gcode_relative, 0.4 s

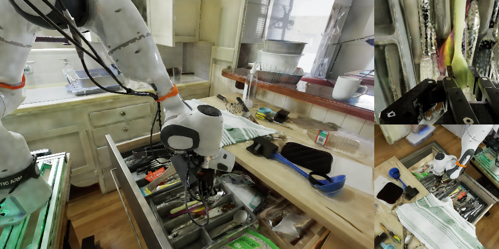R 548 -204 -115, 4 2 -100, 6 100 2, 24. Camera 273 -598 417, 40 80 -45, 90 -43 4

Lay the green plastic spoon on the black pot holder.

G91 G1 X-0.2 Y-0.4 Z-0.9 A0.0 B0.0 C0.0 S0.0
